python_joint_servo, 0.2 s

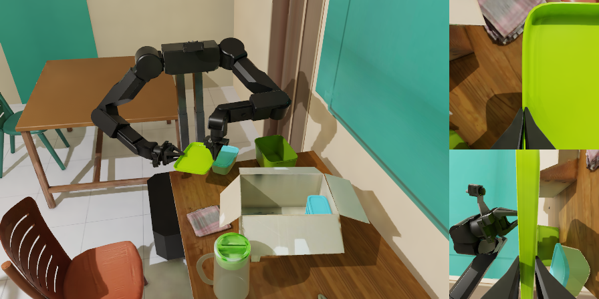R joints 4 42 39 -101 -120 21 19, 312 -110 155, 53 84 6, 4 4 -100, 16. L joints 64 -23 -91 111 66 56 -70, 396 24 175, 24 -15 -96, -54 -84 0, 2. Camera 1658 -246 1105, -80 20 -57, 24 97 0
right.servo_j([0.063, 0.737, 0.676, -1.771, -2.102, 0.375, 0.336])
right.gripper.move(0.016)
left.servo_j([1.126, -0.395, -1.591, 1.938, 1.156, 0.981, -1.229])
left.gripper.move(0.002)

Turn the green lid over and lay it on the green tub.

right.gripper.move(0.000)
left.gripper.move(0.000)
